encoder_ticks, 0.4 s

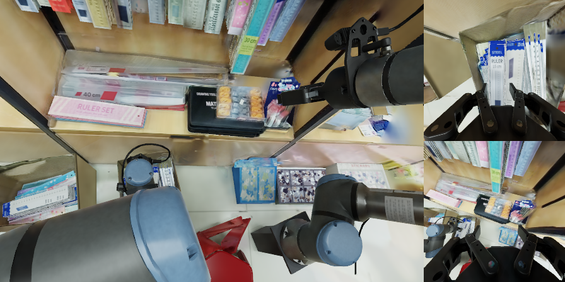R joints -43 -54 -110 -85 70 44, 375 -236 776, 48 1 -88, -3 -100 -2, 88. L joints -93 -119 -139 -10 98 15, 388 187 251, 4 13 -99, -33 -94 -14, 57. Camera 202 119 1159, 30 -30 -91, -37 -91 18
1554,1436,795,1082,2841,2547,88,988,696,463,1938,3159,2223,57

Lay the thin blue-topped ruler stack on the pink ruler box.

1554,1436,795,1082,2841,2547,88,999,584,472,2041,3159,2233,57
